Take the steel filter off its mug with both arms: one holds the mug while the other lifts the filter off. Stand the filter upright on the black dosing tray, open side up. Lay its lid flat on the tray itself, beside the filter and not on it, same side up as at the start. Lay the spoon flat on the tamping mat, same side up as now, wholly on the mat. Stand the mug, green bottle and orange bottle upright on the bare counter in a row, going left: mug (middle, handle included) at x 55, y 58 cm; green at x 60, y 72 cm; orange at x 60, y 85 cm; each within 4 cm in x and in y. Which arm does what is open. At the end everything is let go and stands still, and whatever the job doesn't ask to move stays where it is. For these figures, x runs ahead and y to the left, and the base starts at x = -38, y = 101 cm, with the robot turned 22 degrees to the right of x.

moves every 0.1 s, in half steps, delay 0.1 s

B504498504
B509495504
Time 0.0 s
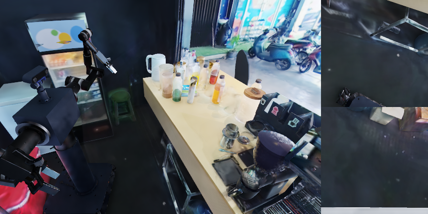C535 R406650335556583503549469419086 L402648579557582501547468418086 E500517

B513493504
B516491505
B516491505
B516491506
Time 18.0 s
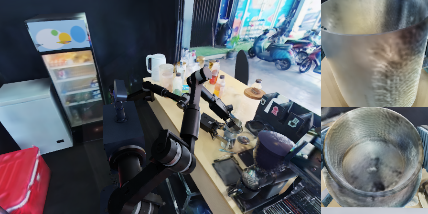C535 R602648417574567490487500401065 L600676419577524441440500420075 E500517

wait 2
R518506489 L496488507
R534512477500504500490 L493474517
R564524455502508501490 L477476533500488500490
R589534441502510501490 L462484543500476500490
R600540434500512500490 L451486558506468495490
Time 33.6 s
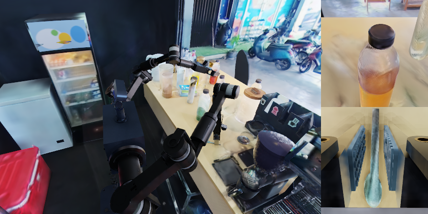C535 R581685420517598495474499403016 L597620527588535533536500407083 E500517

R498504499
R500504500
R500504500
R500506500
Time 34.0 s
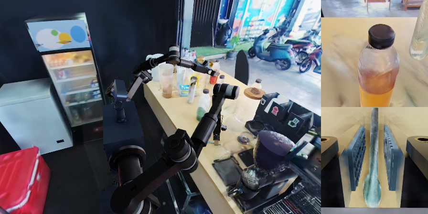C535 R581686420517598495474499403016 L597620527588535533536500407083 E500517

R500506500
hold
R500500500
hold
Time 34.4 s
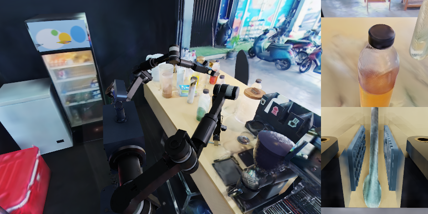C535 R581686420517598495474500403016 L597620527588535533536500407083 E500517

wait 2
R500504500500500500493
R500506500500500500493
R500504500500500500485
R502502501500500500491
R503500503501500498493
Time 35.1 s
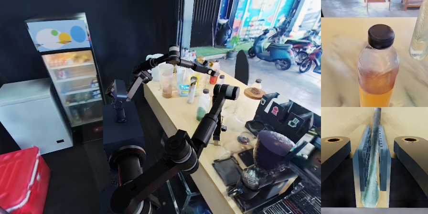C535 R581686419516598494474499404007 L597620527588535533536500407083 E500517

R501500502501500498493
R501502502500500500493
R498482499
R497464497
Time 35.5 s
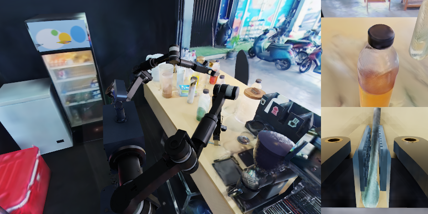C535 R581686420517598495474499404007 L597620527588535533536500407083 E500517

R490460491
R484462485
R491480489
R499496498
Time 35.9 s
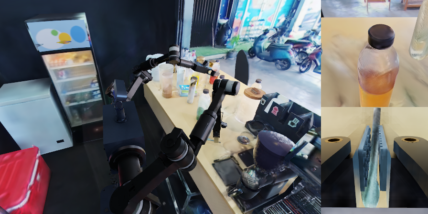C535 R579679418517598495474500403006 L597620527588535533536500407083 E500517

hold
hold
R504498478500502500493
R510498459502506501493
R522496421502510501493
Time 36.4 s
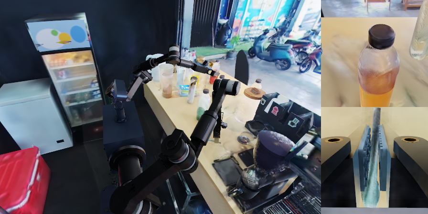C535 R580678415517598495473500404006 L596620527588535533536500407083 E500517

R529494390500514500493
R533492378500518500493
R534492376502518501494
R532494380502516501493
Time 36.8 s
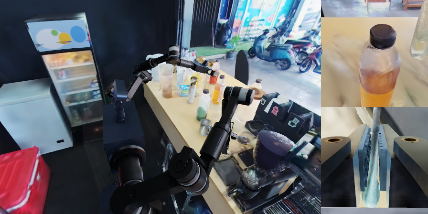C535 R585677393516599494463500407006 L596620528587535534536500407083 E500517

R532498382500516500494
R520522429500510500494
R509544469
R501540490
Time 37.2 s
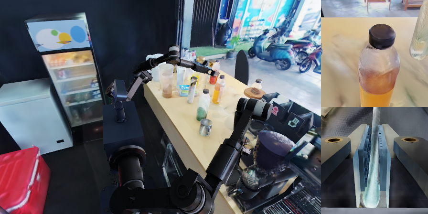C535 R590679374515599492454500411006 L597620527588535533536500407083 E500517

R501526498
R500512500
hold
R500500500500502500519
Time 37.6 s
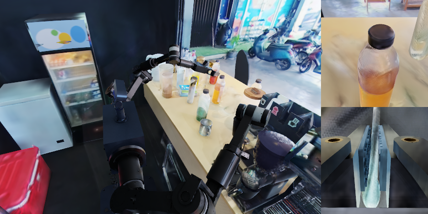C535 R590684373515599492455500411006 L597620527588535533536500407083 E500517

R500500500500502500519
R500500500500500500517
R500500500500500500505
hold
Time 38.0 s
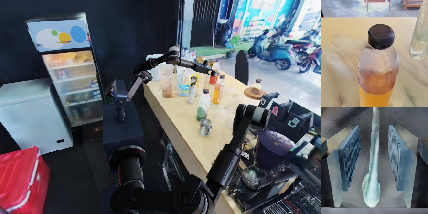C535 R590684373515599492454500411023 L597620527588535533536500407083 E500517

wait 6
R501484504
R500466508
R507442525501496498500
R514424542500492494500
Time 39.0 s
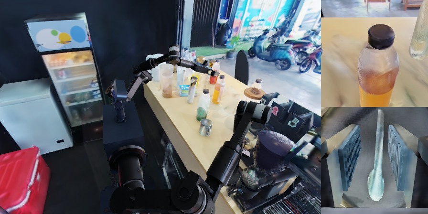C535 R591679374515599493454500411023 L597620527588535533536500407083 E500517

R531448562499478483535
R548478575498466472535
R557490582499462470526
R556494584499462470508
